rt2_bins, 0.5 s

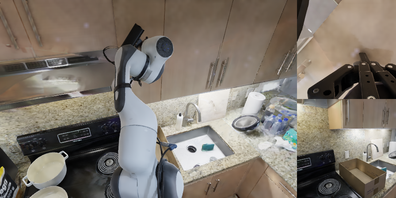R 607 68 903, 91 22 -34, 40 -63 67, 0. Camera -253 157 1198, 81 -15 -57, -18 -98 -1

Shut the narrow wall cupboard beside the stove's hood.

0 128 128 128 128 128 128 255
